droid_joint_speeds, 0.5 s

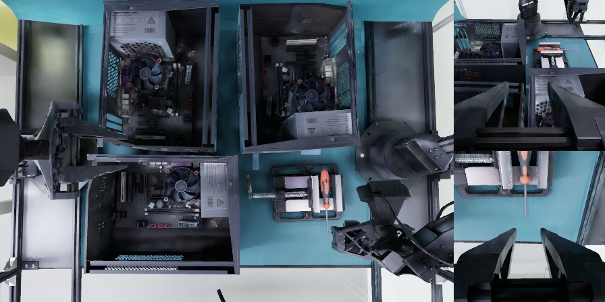R joints 42 -19 29 0 80 130, -166 -280 195, 0 -1 -100, 3 -100 1, 26. L joints 2 -56 47 -5 25 4, 2 187 352, 0 -95 -30, -100 0 1, 41. Camera -19 14 830, 5 -2 -100, -1 -100 2

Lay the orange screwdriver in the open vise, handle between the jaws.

[0.00, 0.01, -0.01, 0.00, 0.00, 0.00, 0.63, 0.00, 0.00, 0.00, 0.00, 0.00, 0.00, 0.40]
